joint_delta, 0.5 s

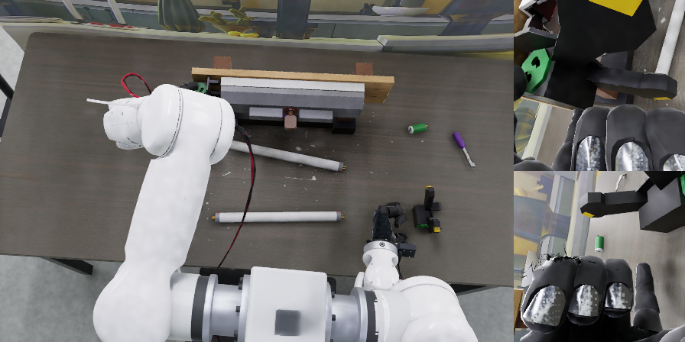R joints -132 -101 100 -113 166 0 -6, 295 -339 46, 24 -76 -60, -96 -28 -4, 62, tips -24 -116 208, -15 -193 202, 2 -128 109, 15 -127 98, 24 -125 89. L joints -32 -104 118 -107 159 -2 -45, 505 214 236, 76 -65 1, 0 -1 -100, 51, tips -28 124 197, -18 188 193, -18 123 105, -6 123 92, 0 126 80. Camera -41 48 1253, 34 1 -94, 7 -100 1

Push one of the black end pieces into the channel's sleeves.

R500500500500500500500502t500500500i500500500r500500500 L492510491504517505510455t500500500i500500500r500500500
